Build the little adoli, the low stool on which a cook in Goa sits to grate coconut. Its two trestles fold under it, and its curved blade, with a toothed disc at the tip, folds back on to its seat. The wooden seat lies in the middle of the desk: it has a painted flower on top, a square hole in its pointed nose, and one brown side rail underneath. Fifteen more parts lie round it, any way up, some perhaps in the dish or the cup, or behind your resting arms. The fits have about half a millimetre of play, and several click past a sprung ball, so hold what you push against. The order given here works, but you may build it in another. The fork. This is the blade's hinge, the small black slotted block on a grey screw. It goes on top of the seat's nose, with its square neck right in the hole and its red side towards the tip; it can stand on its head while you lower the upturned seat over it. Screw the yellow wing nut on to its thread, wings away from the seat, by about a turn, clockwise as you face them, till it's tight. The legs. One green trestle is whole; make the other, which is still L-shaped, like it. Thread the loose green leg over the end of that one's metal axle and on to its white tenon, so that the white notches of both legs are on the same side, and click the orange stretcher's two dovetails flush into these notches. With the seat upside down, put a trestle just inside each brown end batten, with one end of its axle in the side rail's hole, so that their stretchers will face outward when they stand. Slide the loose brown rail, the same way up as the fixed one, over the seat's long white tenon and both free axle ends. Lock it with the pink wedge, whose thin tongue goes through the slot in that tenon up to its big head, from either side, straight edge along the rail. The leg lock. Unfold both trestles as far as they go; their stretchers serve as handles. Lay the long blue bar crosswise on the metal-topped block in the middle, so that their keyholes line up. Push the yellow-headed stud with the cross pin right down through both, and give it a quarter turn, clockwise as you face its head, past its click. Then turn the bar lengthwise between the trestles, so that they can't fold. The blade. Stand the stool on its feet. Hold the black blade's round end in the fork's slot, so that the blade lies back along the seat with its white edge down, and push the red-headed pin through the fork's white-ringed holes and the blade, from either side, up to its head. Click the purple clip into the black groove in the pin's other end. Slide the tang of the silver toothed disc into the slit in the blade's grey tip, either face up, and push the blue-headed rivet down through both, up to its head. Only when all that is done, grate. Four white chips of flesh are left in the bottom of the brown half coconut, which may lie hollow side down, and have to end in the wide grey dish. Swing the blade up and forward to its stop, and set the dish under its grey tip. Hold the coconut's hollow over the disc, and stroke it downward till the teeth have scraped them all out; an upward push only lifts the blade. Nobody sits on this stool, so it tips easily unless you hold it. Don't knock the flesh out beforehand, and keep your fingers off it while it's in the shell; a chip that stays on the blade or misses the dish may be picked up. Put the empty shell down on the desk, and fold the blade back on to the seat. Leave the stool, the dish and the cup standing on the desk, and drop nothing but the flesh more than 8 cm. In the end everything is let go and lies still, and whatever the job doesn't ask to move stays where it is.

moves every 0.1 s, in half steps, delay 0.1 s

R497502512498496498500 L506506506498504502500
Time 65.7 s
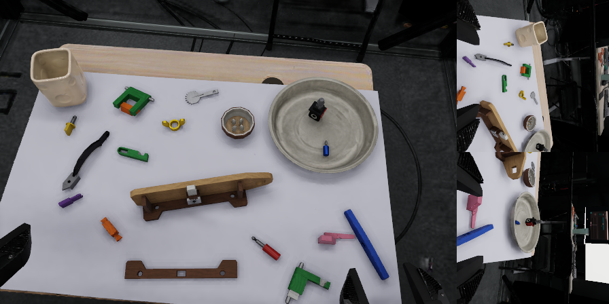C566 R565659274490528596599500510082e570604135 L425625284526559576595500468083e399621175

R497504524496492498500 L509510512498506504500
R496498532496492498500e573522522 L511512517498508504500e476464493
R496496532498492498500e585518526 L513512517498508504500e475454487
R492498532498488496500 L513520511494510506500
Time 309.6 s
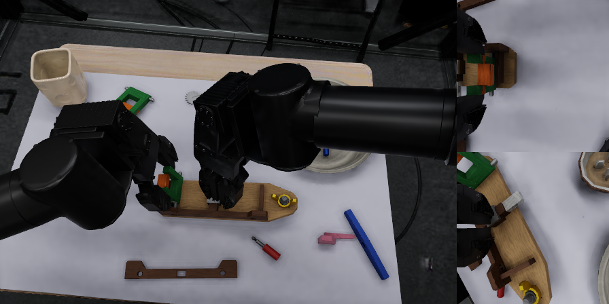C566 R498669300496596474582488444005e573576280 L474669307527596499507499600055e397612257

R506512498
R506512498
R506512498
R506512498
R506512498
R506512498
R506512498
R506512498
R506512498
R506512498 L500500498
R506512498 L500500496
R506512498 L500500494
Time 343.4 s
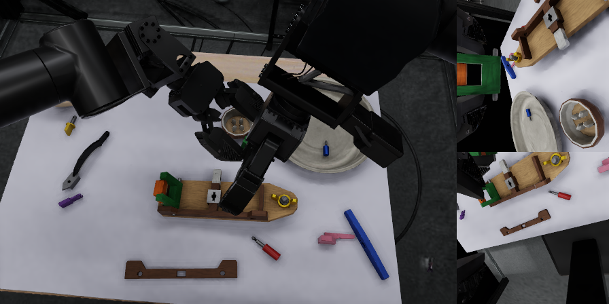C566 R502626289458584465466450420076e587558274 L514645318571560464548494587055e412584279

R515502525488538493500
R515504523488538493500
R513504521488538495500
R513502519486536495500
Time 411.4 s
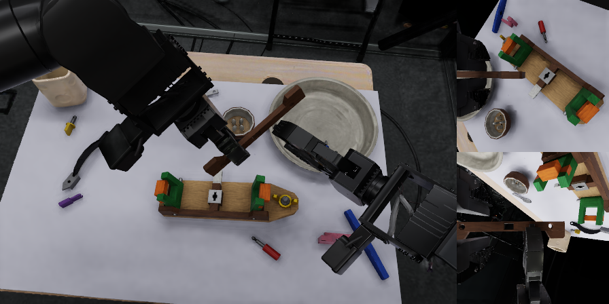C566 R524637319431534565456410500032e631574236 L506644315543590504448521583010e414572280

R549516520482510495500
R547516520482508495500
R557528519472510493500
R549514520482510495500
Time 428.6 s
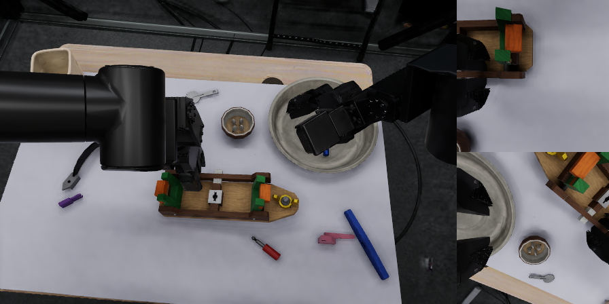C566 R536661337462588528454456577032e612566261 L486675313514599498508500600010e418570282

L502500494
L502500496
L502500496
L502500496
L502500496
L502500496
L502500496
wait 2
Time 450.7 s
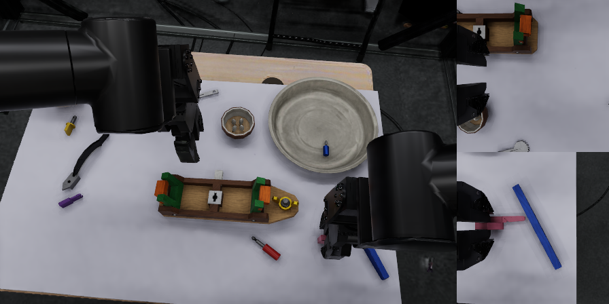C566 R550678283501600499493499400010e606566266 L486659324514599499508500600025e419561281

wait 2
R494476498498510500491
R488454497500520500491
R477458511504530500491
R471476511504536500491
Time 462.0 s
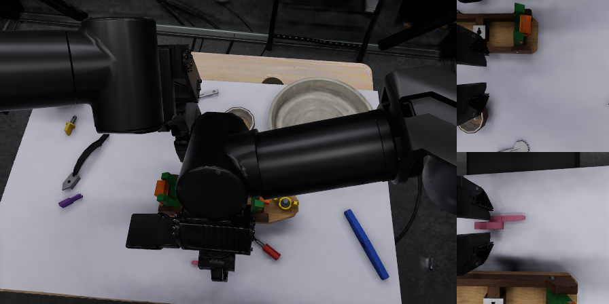C566 R499679275501600500507500600021e560578281 L486659324514599499508500600025e419561281

hold
hold
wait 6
R504452502
R508404506498496502500
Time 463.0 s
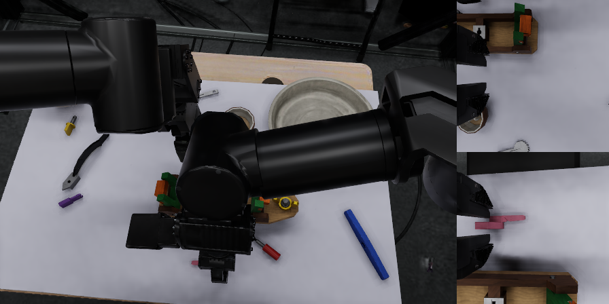C566 R500675273502600499507501600025e562575281 L486659324514599499508500600025e419561281

R517382525500490504500
R525384525500488506500
R529392527500486508500e553442487
R529400527498484508500e555452485
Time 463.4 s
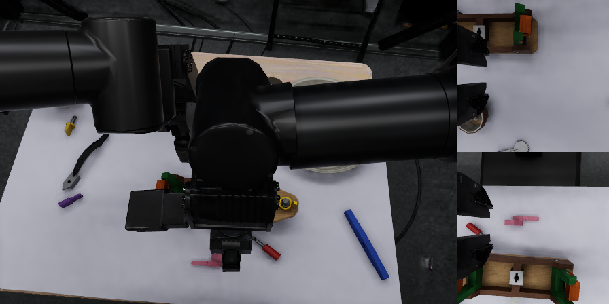C566 R504655278499600497500503600025e568566280 L486659324514599499508500600025e419561281

R542434534498478508482
R552470537495476512482
R553488525494476510487e596466463
R559502527494472510500e596452453
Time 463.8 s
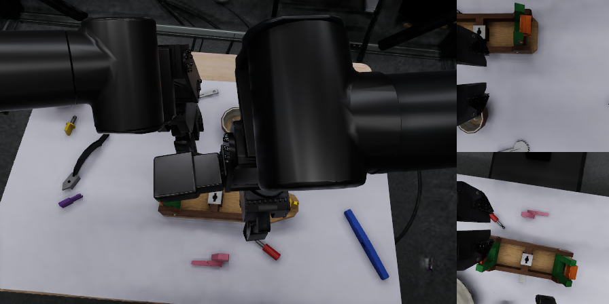C566 R511644285492600495486504599009e582561276 L486659324514599499508500600025e419561281

R568516533496474508500
R563524527494480506500
R545528518496486504500
R529532513496490502500
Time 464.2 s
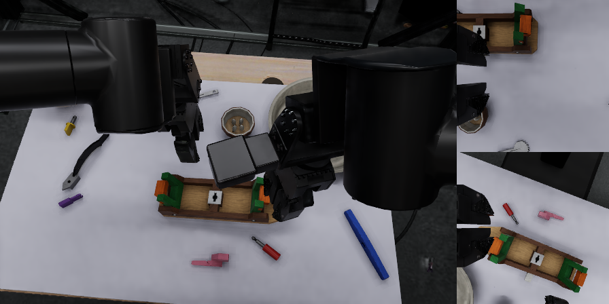C566 R522646292487599490469506595005e598556268 L486659324514599499508500600025e419561281

R522530509496492502500
R520526509498494502500
R516520507
R512518505498498502500
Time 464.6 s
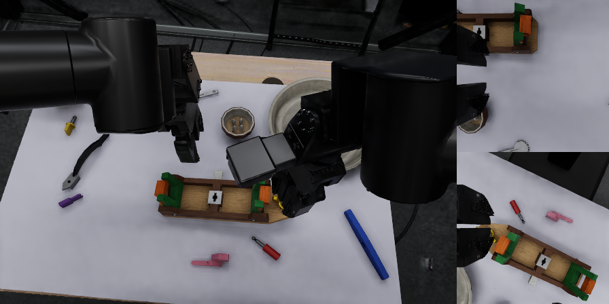C566 R526651294486598488463506593005e602558267 L486659324514599499508500600025e419561281

R510514506498496502500
R512514507
R512514505498498500500
R512514505
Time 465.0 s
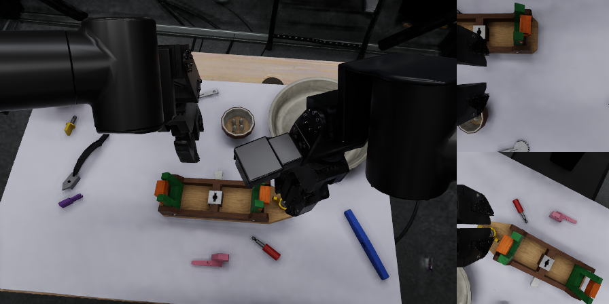C566 R527654295486598487461506592005e603560266 L486659324514599499508500600025e419561281

R508510504498498502500
R504504502
R504502500
hold
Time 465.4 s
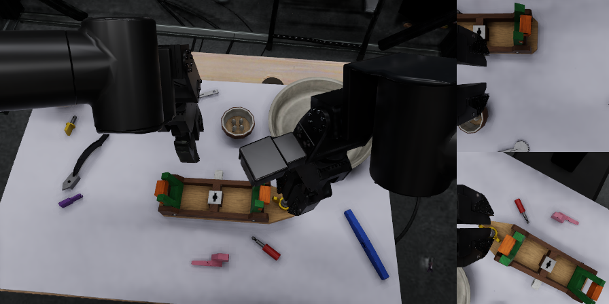C566 R528655295485598486459507591005e604561266 L486659324514599499508500600025e419561281

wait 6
L503502488500500496500
L505504476500500494500
L504506470498500494500
L504506470498500494500
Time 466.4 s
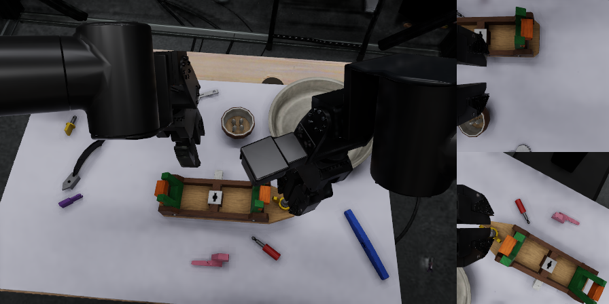C566 R529655295485598486460507591005e604561266 L487660320517599499508500600025e416562280

L504506470498500494500
L504506470498500494500
L503506472498498494500
L503506472498498494500
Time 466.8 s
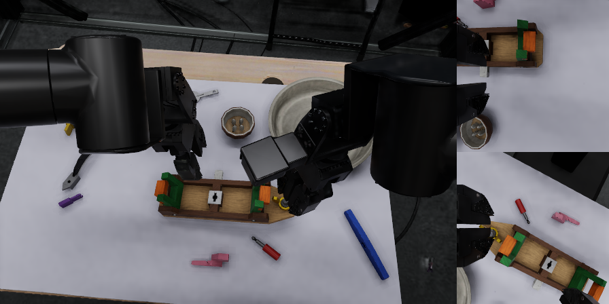C566 R529655295485598486460507591005e604561266 L487661315521598498508500600025e413564278

L504506470498500494500
L504506470500500494500
L504506470500500492500
L504506470498500492500
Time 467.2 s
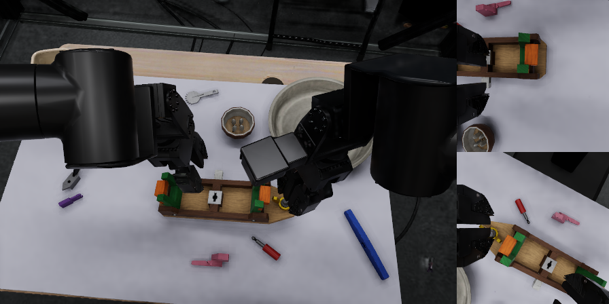C566 R529655295485598486460507591005e604561266 L488662309525597498508500600025e409565276

L504506470498500494500
L505504472498500494500
L505504472498500494500
L505506472500498494500
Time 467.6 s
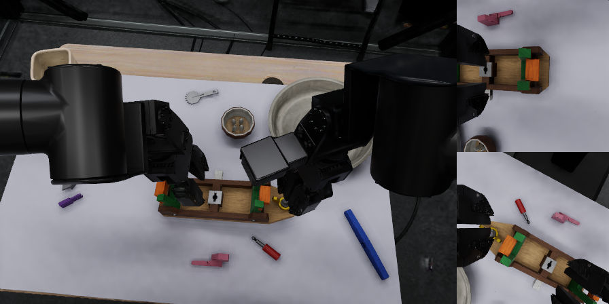C566 R529655295485598486460507591005e604561266 L489663304529596497508500600025e406567274

L506506468498500494500
L504506468498500494500
L504506470500500492500
L506506468498500492500
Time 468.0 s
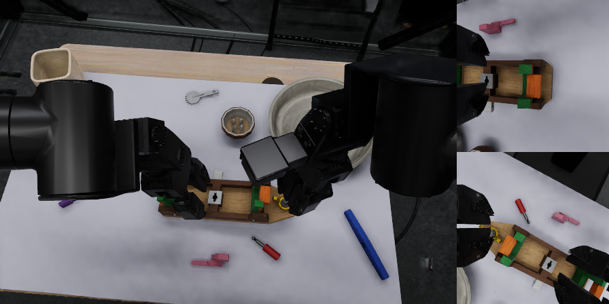C566 R529655295485598486460507591005e604561266 L490665298533594497508500600025e403569272

L503506472498500494500
L503506472498498494510
L504506470498498494510
L506506468498500494507
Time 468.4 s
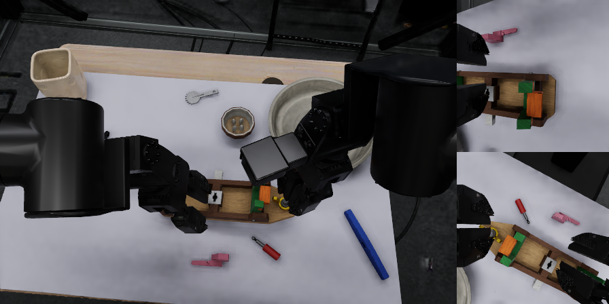C566 R529655295485598486460507591005e604561266 L491666293537593497507500600029e399572270

L506504470498500492500
L504506470498500492500
L501508472
L503506472500500496500
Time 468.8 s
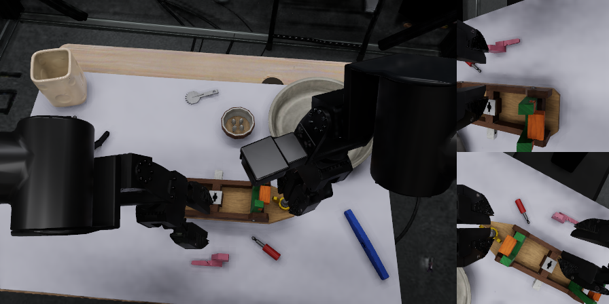C566 R529655295485598486460507591005e604561266 L492667287542591497508500600034e396574267

L501504480e489516489
L501504482498500496500e489518489
L503504484
L503504482498500496500
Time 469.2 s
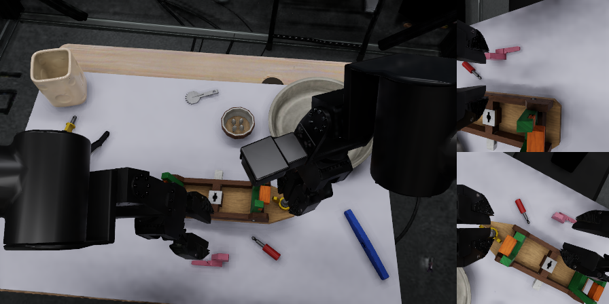C566 R529655295485598486460507591005e604561266 L493668283544590497508500600034e394576266

L503502484
L501504484500498496500
L501504484
L501504486498500498500
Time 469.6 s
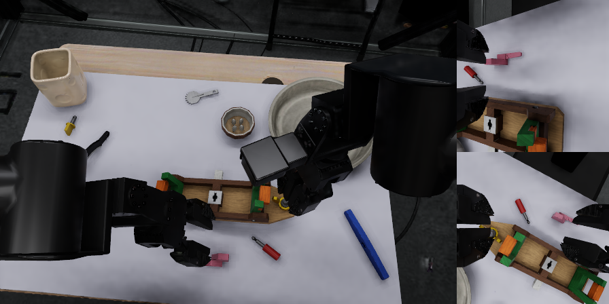C566 R529655295485598486460507591005e604561266 L493668280546589497507500600034e393577264

L501502488
L501504488498500496500
L501504488
L499504490
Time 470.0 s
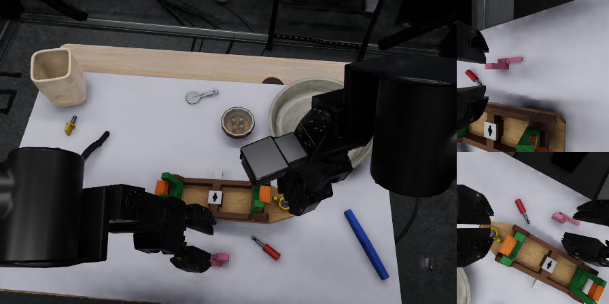C566 R529655295485598486460507591005e604561266 L494669278548588496508500600034e392578263

L501502490
L499502490
L499504490500498498500
L499504490
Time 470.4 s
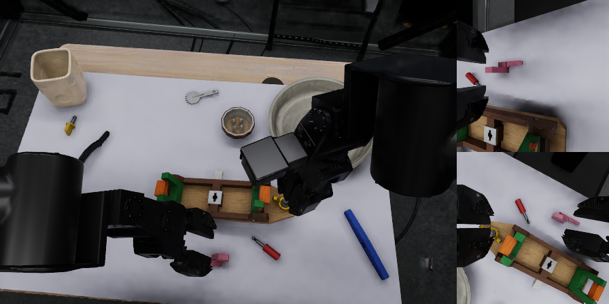C566 R529655295485598486460507591005e604561266 L494669277548587496508500600034e391579262

L501504490
L501502490498500498500
L501502490
L499502490
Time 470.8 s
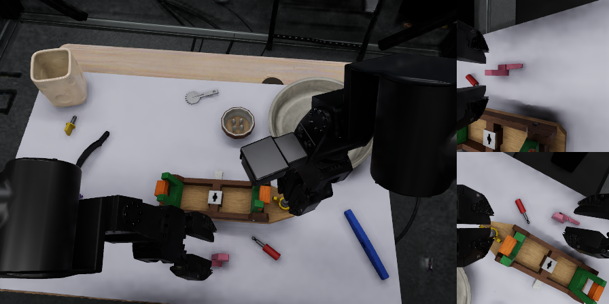C566 R529655295485598486460507591005e604561266 L494669275549587496507500600034e391579262

L500502494
L498502496
hold
hold
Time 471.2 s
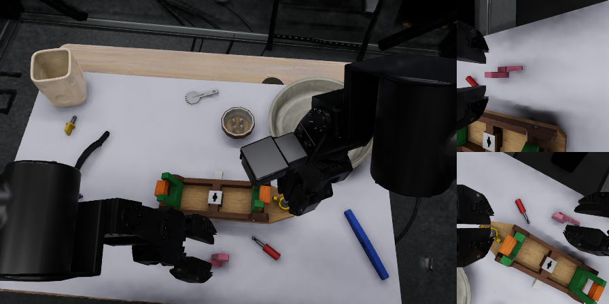C566 R529655295485598486460507591005e604561266 L494669274549587496507500600034e390580261

L502508498500500498492
L506514498500500498492
L506516496498500500493
L508514498
L508512498
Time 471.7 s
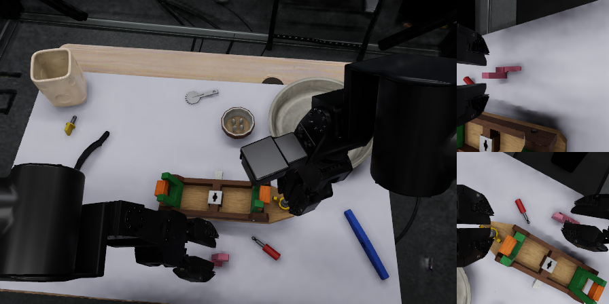C566 R529655295485598486460507591005e604561266 L495671274550586496507500600027e391581262

L506510498
L506510498
L506510500
L504508500
